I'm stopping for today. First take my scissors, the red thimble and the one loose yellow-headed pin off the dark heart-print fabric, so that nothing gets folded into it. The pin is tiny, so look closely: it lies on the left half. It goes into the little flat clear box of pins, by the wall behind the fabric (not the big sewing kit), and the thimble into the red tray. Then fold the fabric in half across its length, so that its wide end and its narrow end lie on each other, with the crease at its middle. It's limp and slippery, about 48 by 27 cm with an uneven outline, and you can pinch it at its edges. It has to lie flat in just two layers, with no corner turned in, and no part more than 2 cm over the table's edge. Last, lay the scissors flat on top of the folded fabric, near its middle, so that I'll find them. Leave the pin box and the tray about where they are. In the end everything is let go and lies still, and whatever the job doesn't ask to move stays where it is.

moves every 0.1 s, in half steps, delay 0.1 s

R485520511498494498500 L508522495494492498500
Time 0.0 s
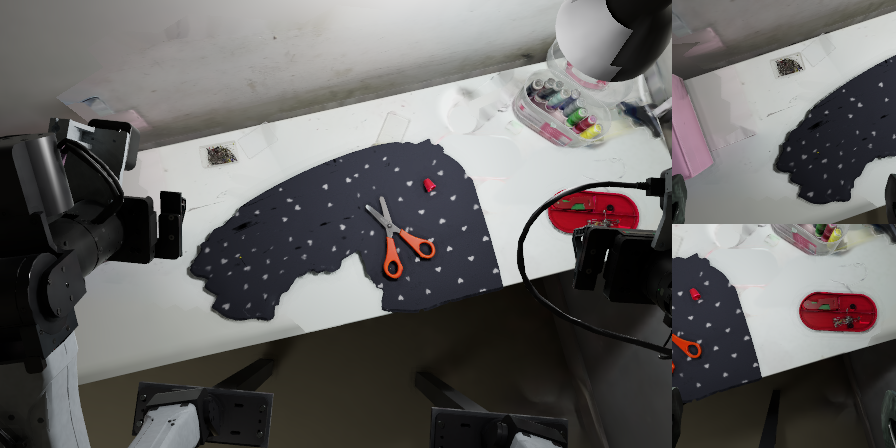C581 R579655270502588547600501494098 L445655281506588546599498490098

R469540522494486498500 L513544491490486499500
R456558531492482497495 L521564487486480497492
R450562537492480497495 L521562489490474497492
R455560543492480497500 L518554493494472496495
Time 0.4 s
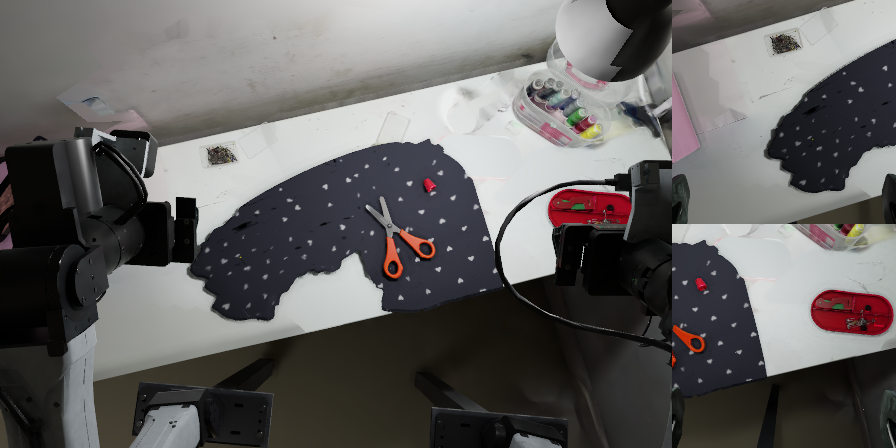C581 R574662272499590543600501502095 L448663278505593538600496495093

R455562545494482496485 L516552495494470498484
R455562545494482496485 L516556495494468498484
R453562543494482494492 L518558495492468499491
R455560543494482494486 L518560495492468497482
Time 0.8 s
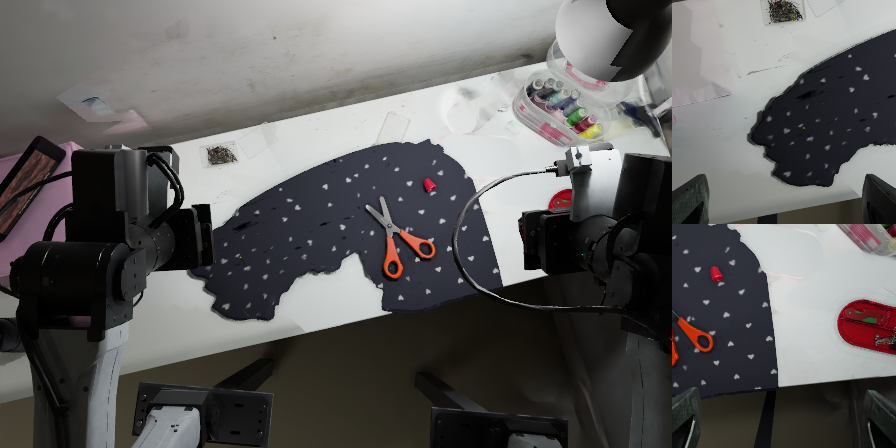C581 R566672278495592538599500514079 L452674275502596530600495507076

R453562545494480494486 L518558495494466496483
R455564541494480496492 L518560495492468497490
R453566541492480497486 L520562495492468497482
R451566539492478497486 L520564495492468497482
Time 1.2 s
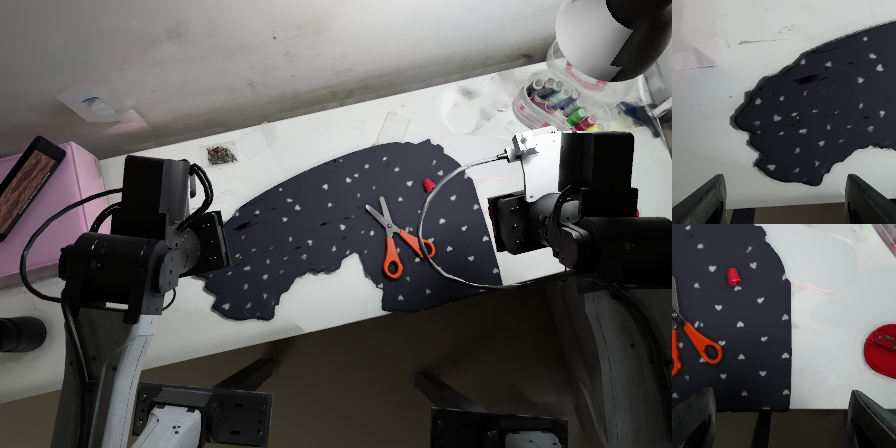C581 R558682285492594532597500524063 L455685273500598522598495520055

R451564539492478495492 L520568495490468499490
R450566537492476495485 L520570495488468499484
R450568537492476495486 L520572497486468499485
R452568537492476495492 L520572495486468497491
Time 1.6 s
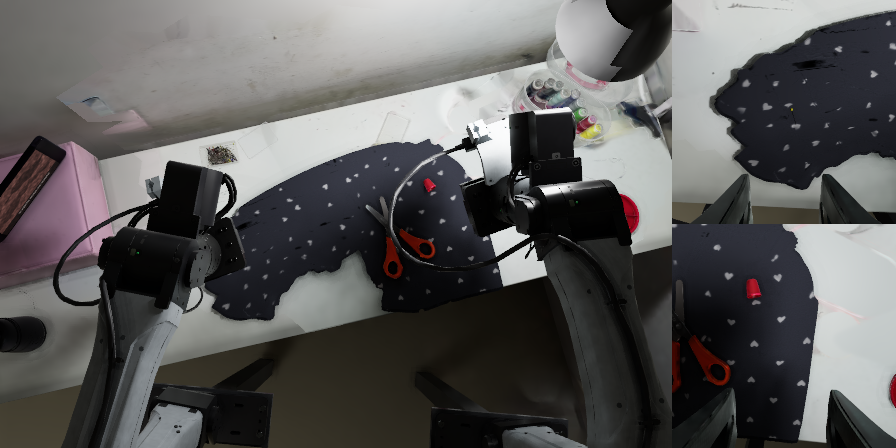C581 R550693291490596526594500535042 L459695270499599514594496533031

R454570535492476497494 L518572495486468497490
R458566533494476496494 L518570493488470497491
R464556530496478496500 L520564495490474497495
R472542524498480498500 L518550495492480497500
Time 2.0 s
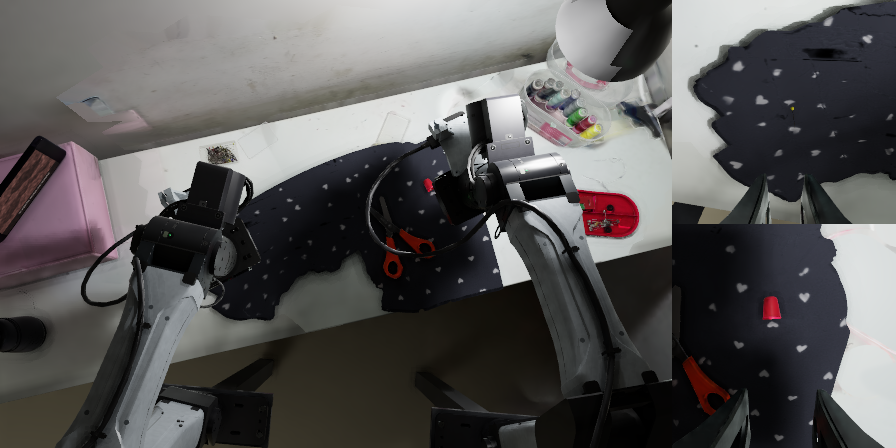C581 R544705295490598519589500545033 L461707269498600505589499546018

R479534519498484498500 L514542499494484496500
R485528515500488500500 L510538499496486496500
R487526511500490500500 L508536495494488496500
R486526507500490500500 L506532494494492498500
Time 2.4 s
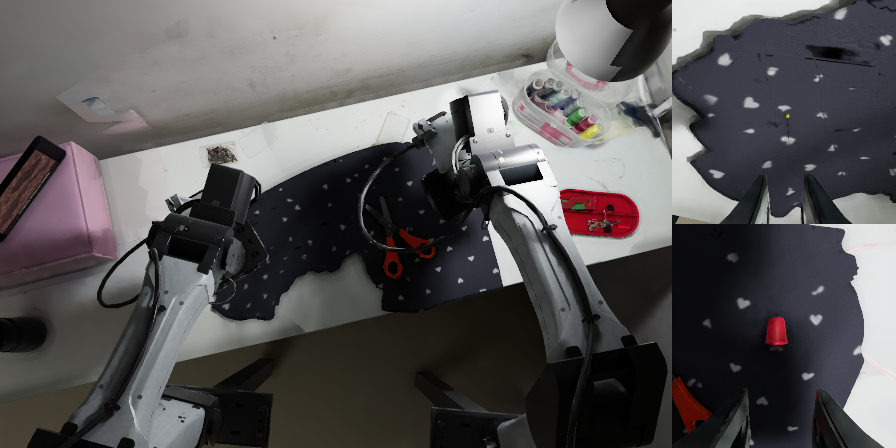C581 R542711298490598517586500551033 L463713269499600503585499553018

R488526501496492500500 L506528494494494498500
R490530495494492500500 L506524494494494498500
R489534491492492501500 L505524492494494498500
R489532489492492501500 L505524492494496498500
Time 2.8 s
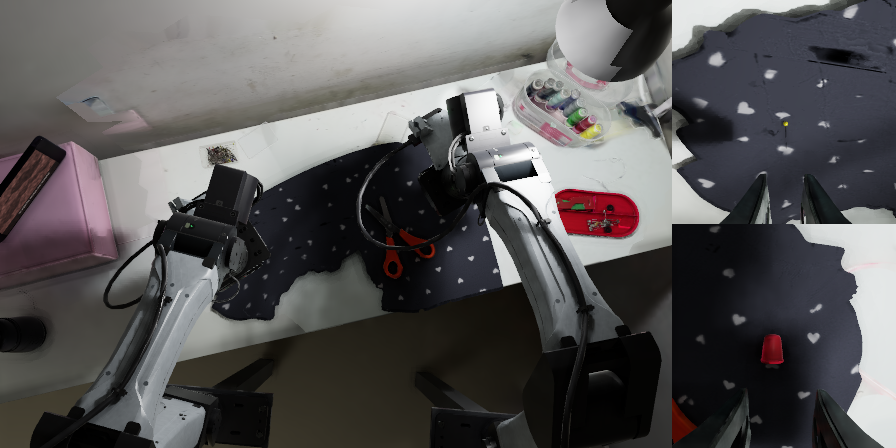C581 R541714300490598519585499553033 L463716269500600502583499555018

R489532489492494501500 L503524490494496500500
R489526489492494501500 L503518490494496500500
R491520489494494500500 L503514490
R491516487494496500500 L501510490
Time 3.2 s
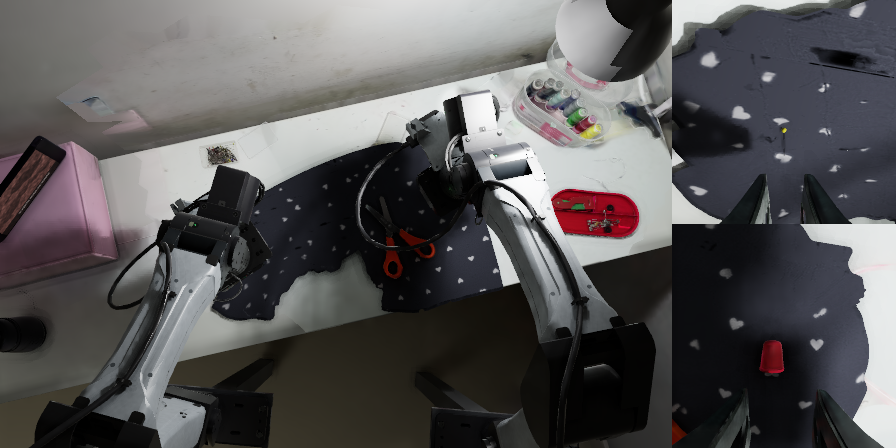C581 R541716300490598518584499554033 L463718269500600501583499556018

R491514487494496500500 L501510490
R493514486492496501500 L501510488494500500500
R493512486492496501500 L501508488494500500500
R495512486492498501500 L501506488
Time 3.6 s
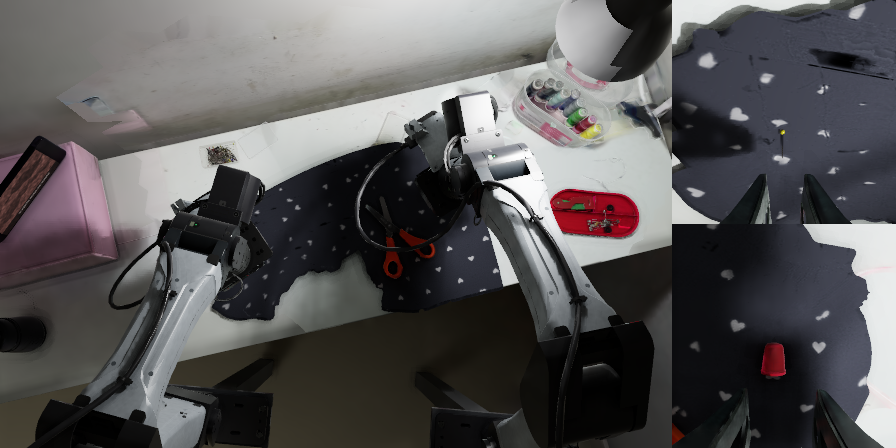C581 R541717300489598518584499554033 L464719269500600501582500557018

R495508488494498500500 L501504492
R497504490 L500502494
R500502494
R502502496
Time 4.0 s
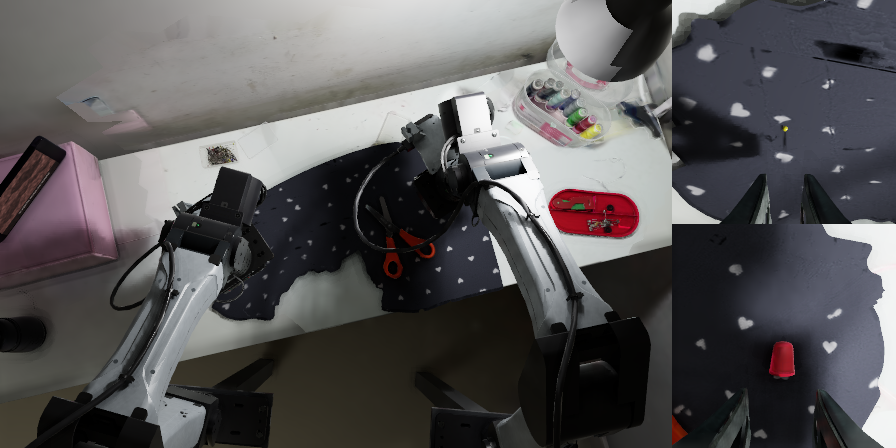C581 R540718299489598516583500555033 L464720268500600500582500557018

hold
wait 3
R494512506500504500500
R491522511500508500500
R491524511500508500500
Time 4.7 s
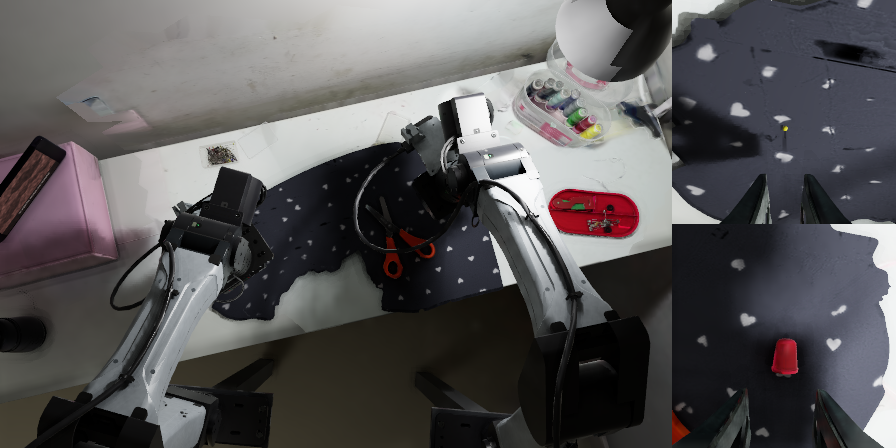C581 R540719298489598514583501555033 L464720268500600500582500557018

R491522513502508500500
R495516512506506500500
R497514512506506500500
R499516512506504500500
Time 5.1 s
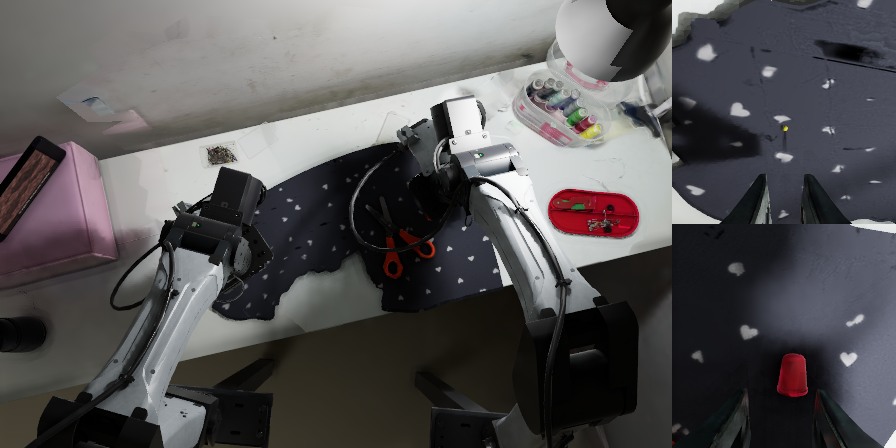C581 R539723298489599513584502554033 L464720268500600500582500557018

R499516512506504500500
R499516512506504500500
R499512512504504500500
R499506514506504500495
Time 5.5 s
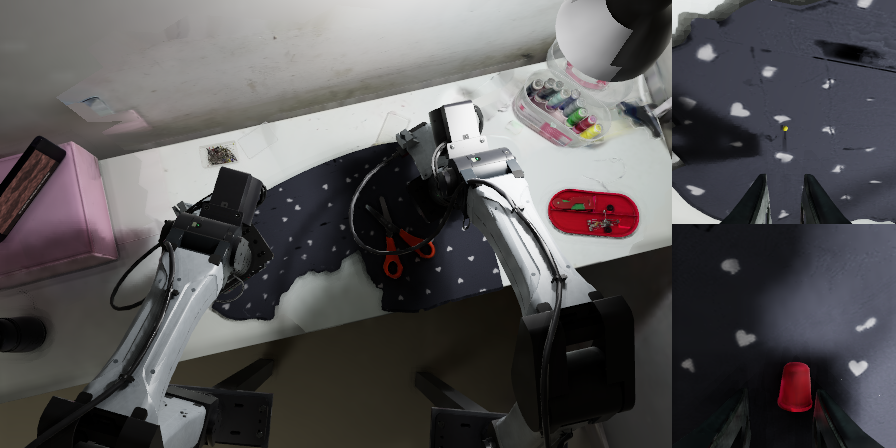C581 R538726298489599513584502554033 L464720268500600500582500557018

R499500514506504500495
R499500512504504500495
R499500508504504500495
R499500508504504500495
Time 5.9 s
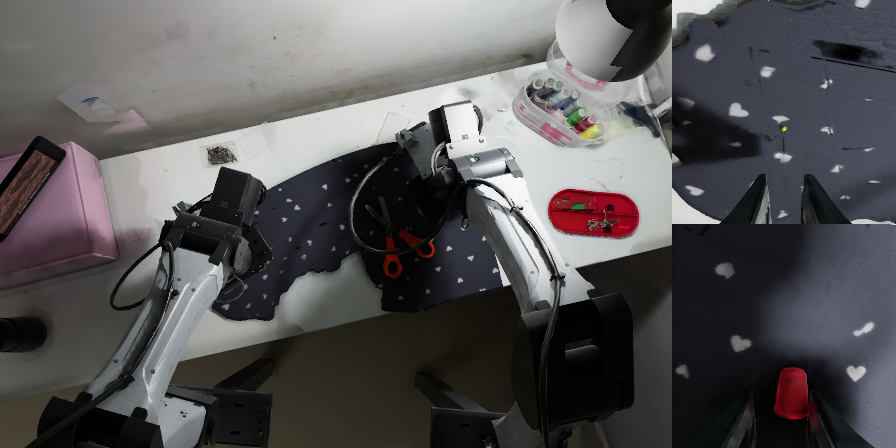C581 R538726299489598514584502554027 L464720268500600500582500557018

R501500508502502500495
R500500504502502498495
R500500504502502498495
R500500502500500498495
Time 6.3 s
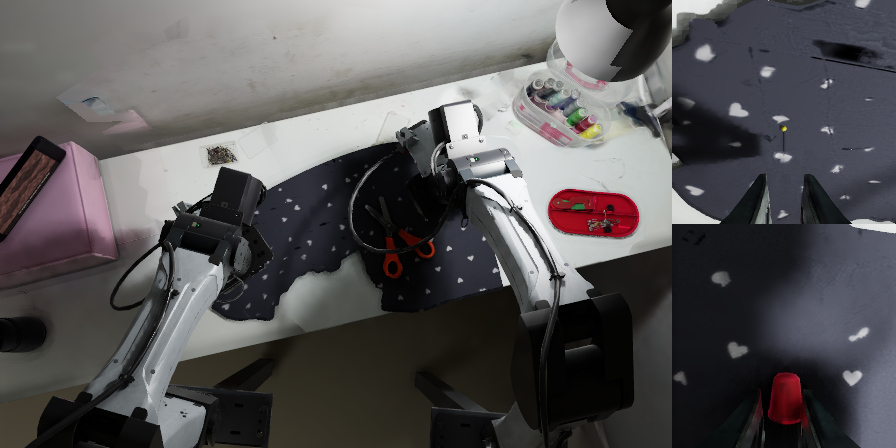C581 R538726299489598515585501553019 L464720268500600500582500557018

R502500502500500500495
R502500502500500500495
R502500500500500500495
R502500500500500500495
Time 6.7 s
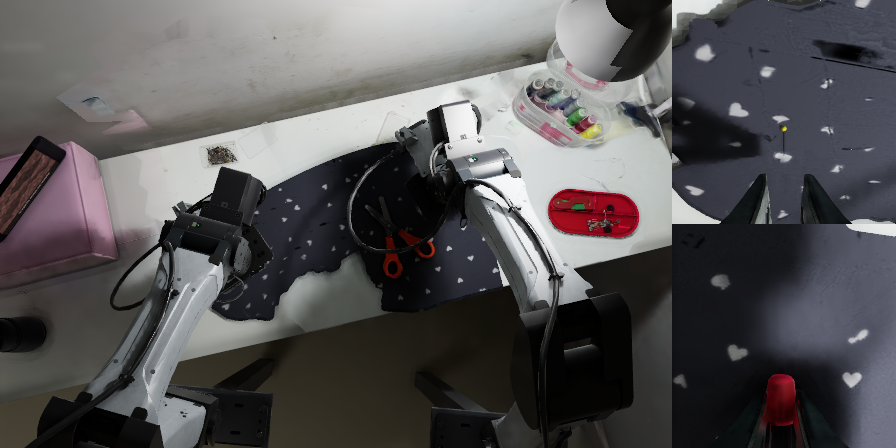C581 R538726300489598516585501553014 L464720268500600500582500557018

R502500500500500500495
R502500500500500500495
R502500500500500500508
hold
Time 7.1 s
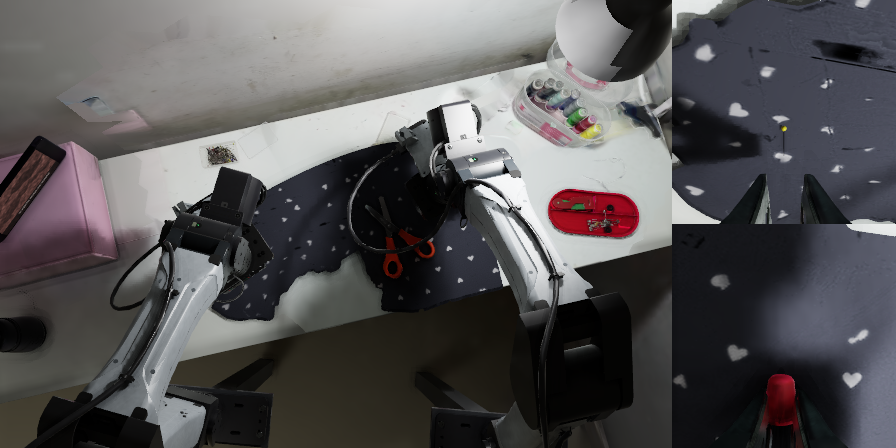C581 R538726300489598516585501553013 L464720268500600500582500557018

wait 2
L498504502
L496510504
L496510504
L494512504
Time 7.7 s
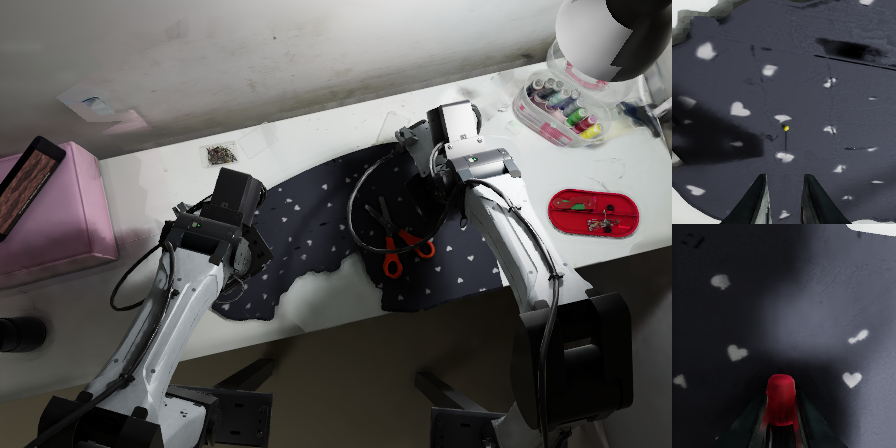C581 R538726300489598516585501553014 L464720268500600499582501557018

L493514509
L493512509
L495508508
L498504506
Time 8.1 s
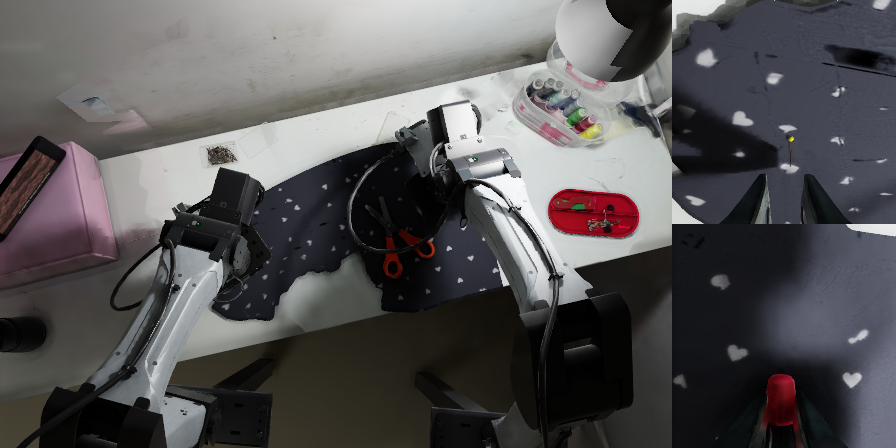C581 R538726300489598516585501553014 L463722268500600498582501557018

L498502506
L498502504
L498506504
L498512502
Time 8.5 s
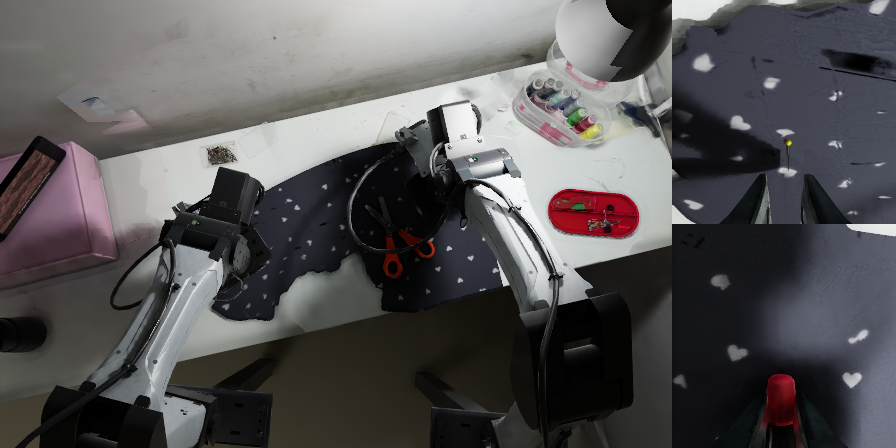C581 R538726300489598516585501553014 L463722268500600499582501557018

L498516502
L498518502
L500518504
L500518504
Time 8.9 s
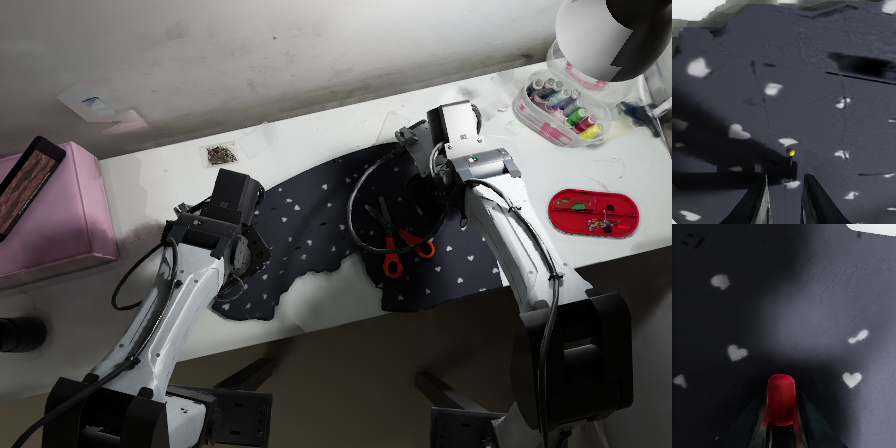C581 R538726300489598516585501553014 L463725268500600498582501557018

L500518504
L500518504
L500518504
L500522504
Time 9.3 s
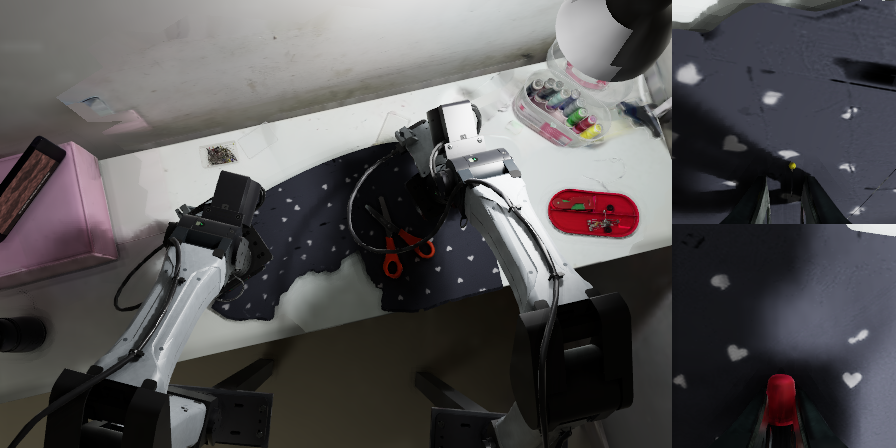C581 R538726300489598516585501553014 L463727268500600499582501557018

L500500500
L500500500
hold
hold
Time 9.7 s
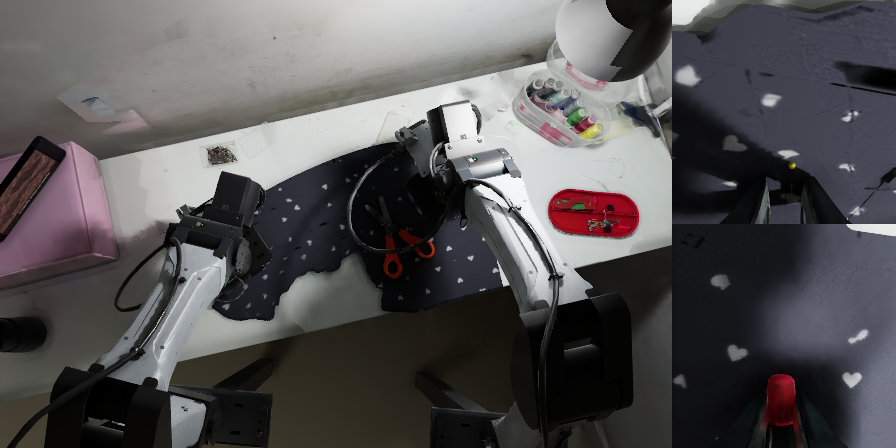C581 R538726300489598516585501553014 L463727268500600499582501557018

L500500500500500500482
L500500500500500500482
L500500500500500500494
hold
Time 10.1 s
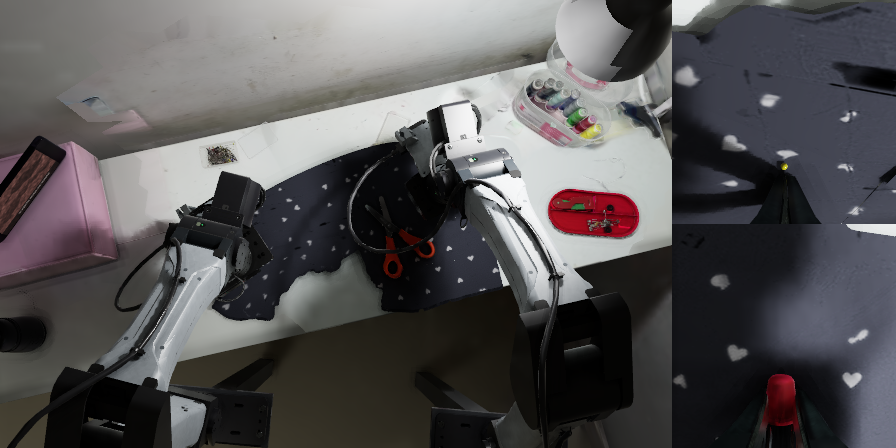C581 R538726300489598516585501553014 L463727268500600499582501557001

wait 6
R502470500500502500500 L500494500
R506440498500506500500 L500486498
R506440500 L500486500
R526424498504512500500 L500480502
R546416499506520502500 L500474502
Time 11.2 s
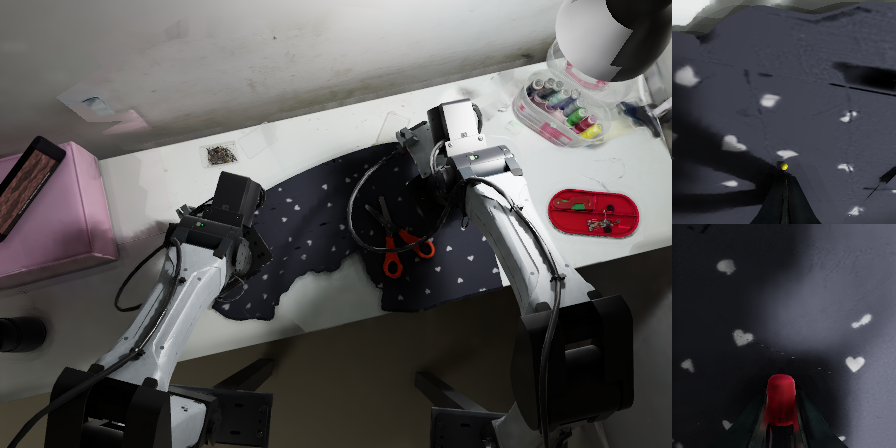C581 R538725298490599513585502552014 L463727268500600499582501557001

R566406498508526501500 L500466504
R582420494508528499500 L500464506
R586440490508528499500 L503462508
R587460486508528499500 L503462508
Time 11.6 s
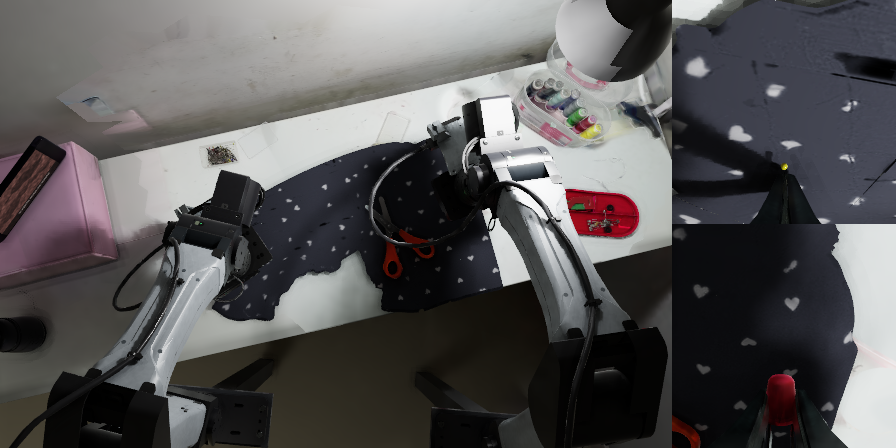C581 R548716297491599515591502542014 L463725268500600497582502557001

R565474484504520500500 L501468508
R565480484504520500500 L503474508
R569478487506520500500 L503478508
R583478484508524499500 L503480510
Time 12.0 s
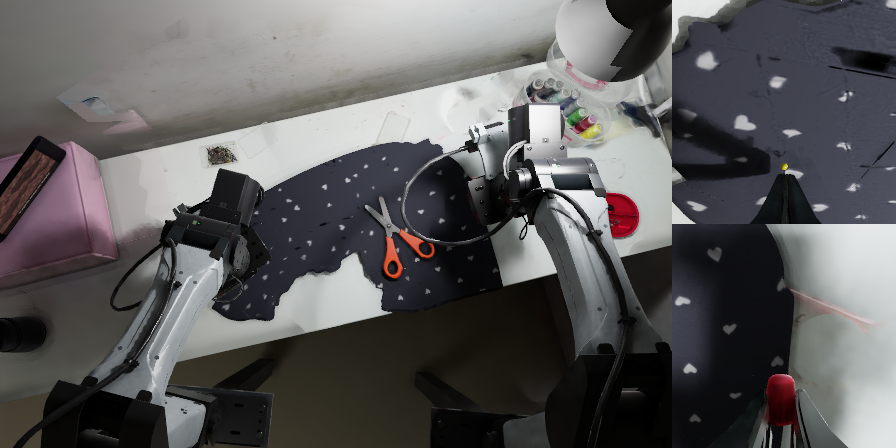C581 R560715293493599514595502531014 L463723267499600497582502557001

R566474492508518499500 L503480512
R564474494510516497500 L503480512506500500500
R566476494510516497500 L503482512
R581480487508520497500 L500488506
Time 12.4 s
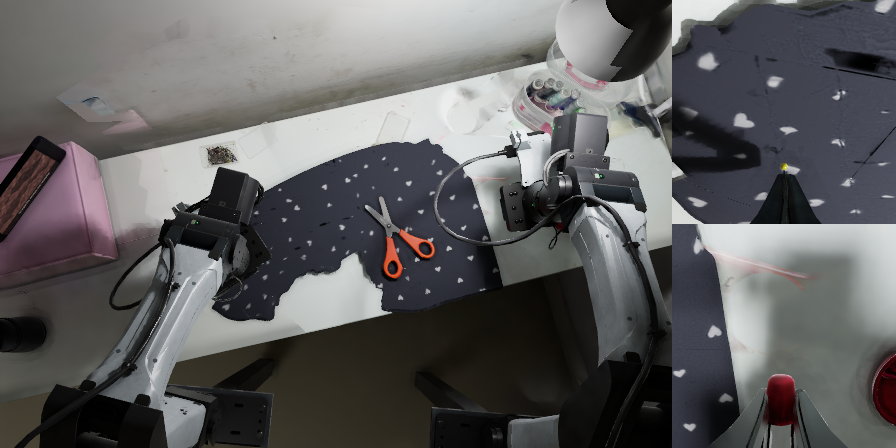C581 R571716290495599514598502519014 L463722268500600499582501557001

R568478491510516497500 L500496502
R568480493510516497500
R568484491510514497500
R576486491510516497500
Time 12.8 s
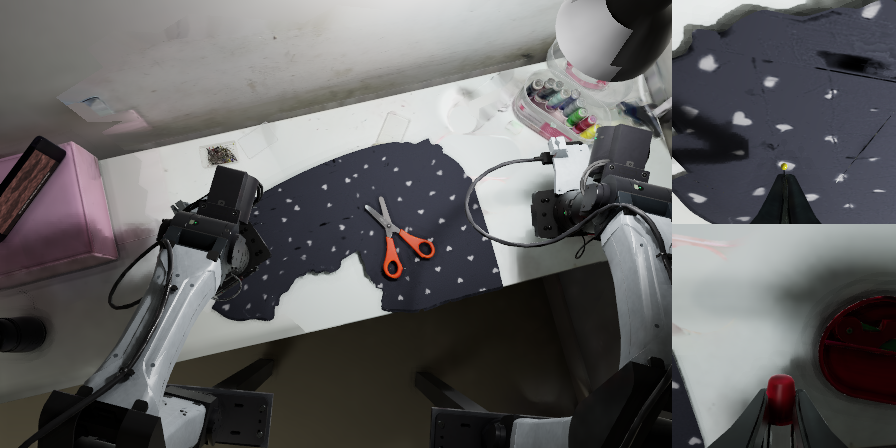C581 R582716287497599515600502508014 L463721269500600499582500557001

R574500491508518497500
R558510494508516497500
R540516499508512497500
R528514504506508498500
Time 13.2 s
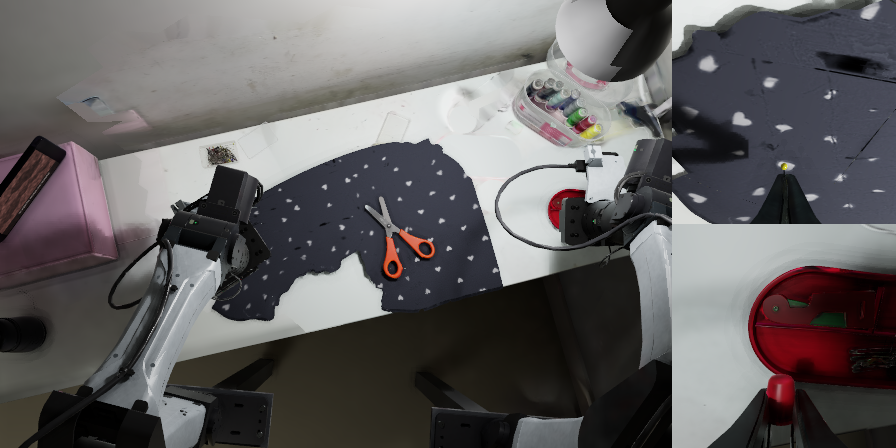C581 R593718284499599516600501497014 L463721269500600499582500557001

R521516509506506498500
R515518511506504500500
R511522507
R510520505
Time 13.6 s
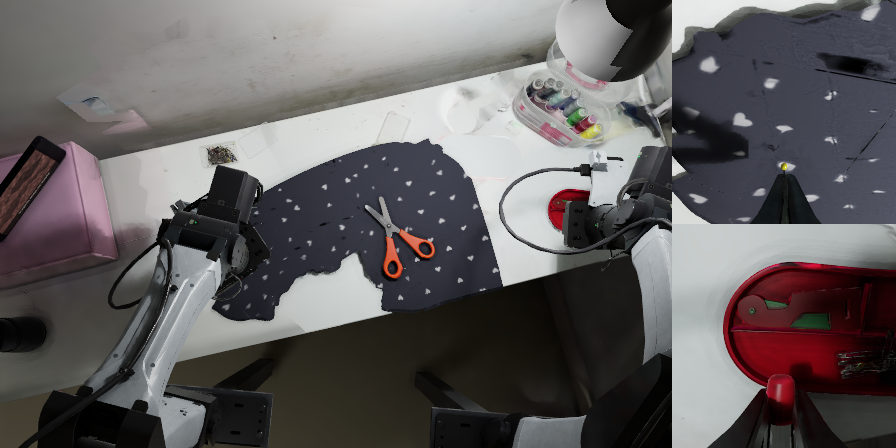C581 R595721284500599517600501495014 L463721269500600499582501557001

R509516507504504500500
R509508509
R507510510
R507512508
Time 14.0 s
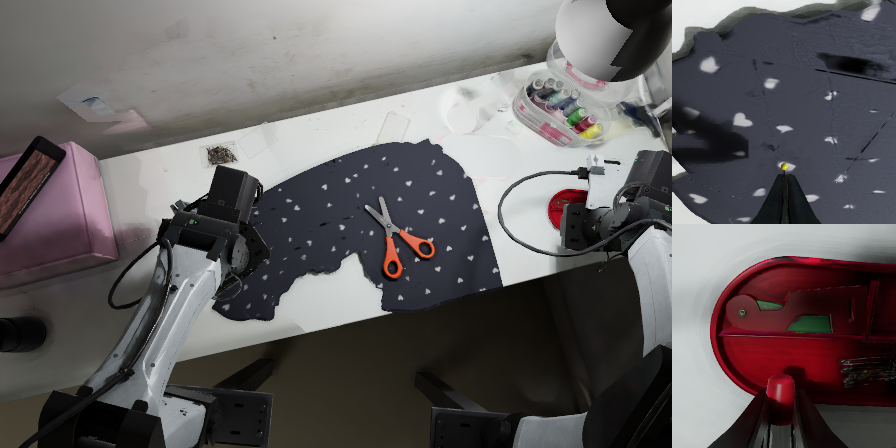C581 R595724284500598517600501494014 L463721269500600499582501557001

R506514506
R506510506
R507502508
R507498508
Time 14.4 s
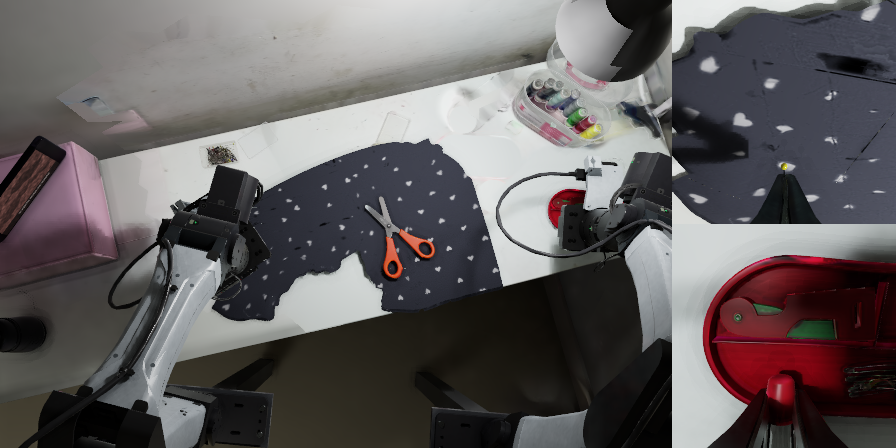C581 R595726284500598517600501494014 L463721269500600499582501557001

R506498506
R506498506
R506498506
R504498504
R502498504
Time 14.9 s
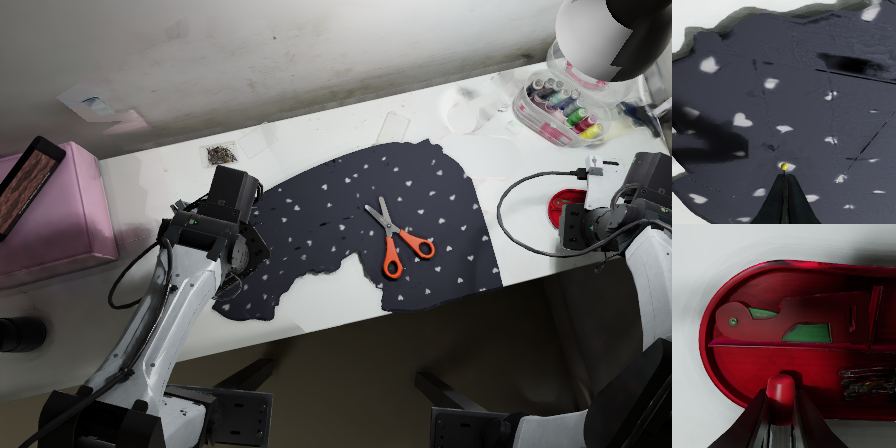C581 R596727284501598518600501494014 L463721269500600499582501557001

R500498504
R500498504
R500498504
R500498504
hold
R500496502
R502496504
R502496502
R502496502
R502496502
R502496502
R500496502
hold
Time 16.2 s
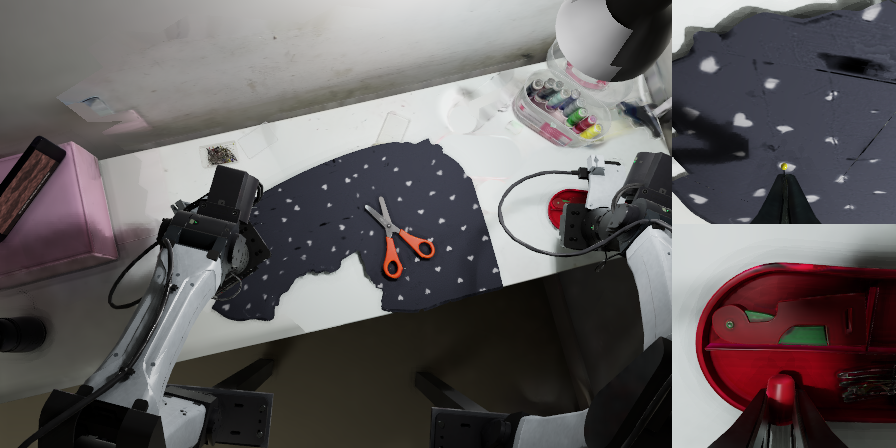C581 R596727284500598518600501493014 L463721269500600499582501557001

hold
hold
R500498500500500500514 L497478510500496500500
R500498500500500500509 L493458520500492500500
L489454541502478500500
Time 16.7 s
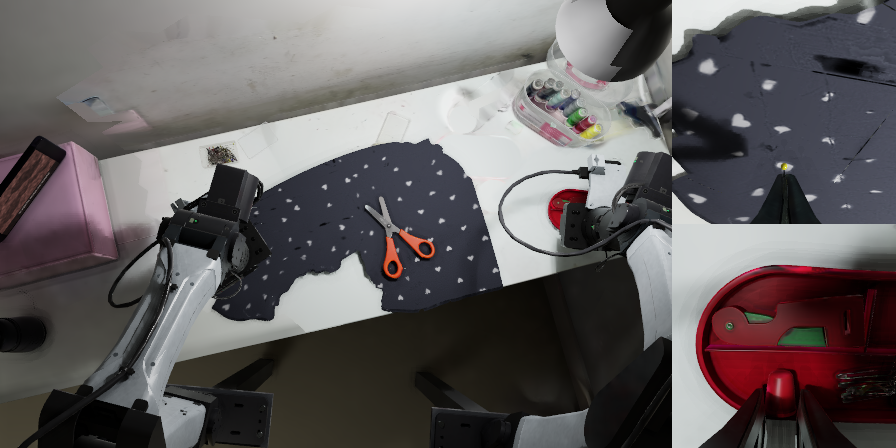C581 R596726284500598519600501493021 L463719270500600500582500557001

L479466548500462500500
R498476498 L473486550496452502500
R498454498 L474498554494446502500
R492428495508506497500 L476500554498448502500
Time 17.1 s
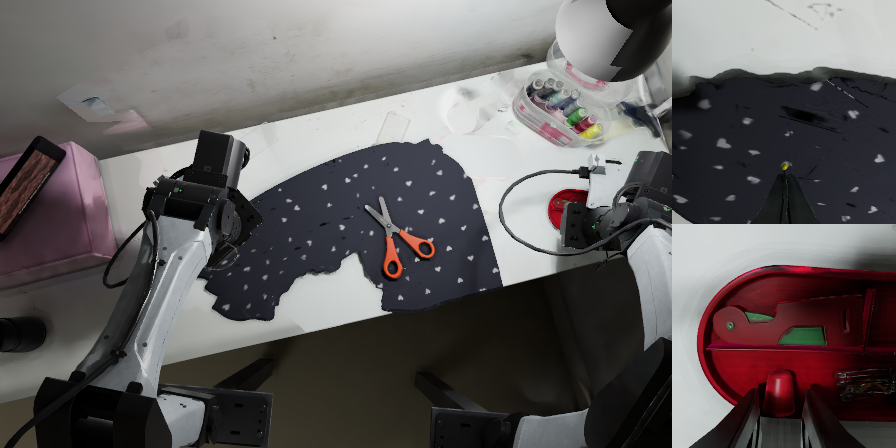C581 R596726284500598518600501493023 L461714280500600503572498569001

R483408487514510497500 L477500550500450502500
R479410481516512497500 L480500537500456502500
R468422468516516497500 L481500541500458502500
R455438459514516499500 L481500543498456502500
